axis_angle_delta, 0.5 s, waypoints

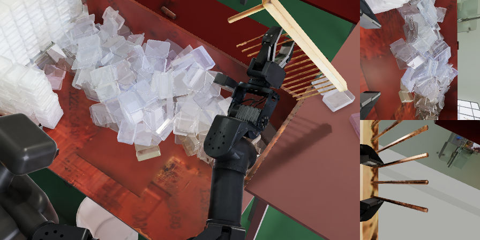R 685 -286 679, 86 24 45, -51 34 79, 61. L 248 233 152, 94 -14 -31, -15 -99 -1, 107. Camera -42 -631 1457, 41 38 -83, 69 -73 0

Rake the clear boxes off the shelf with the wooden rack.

right position: 4.5 -6.9 -3.8; rotation: -0.87 -0.40 -0.30 22.3; gripper: 1.9
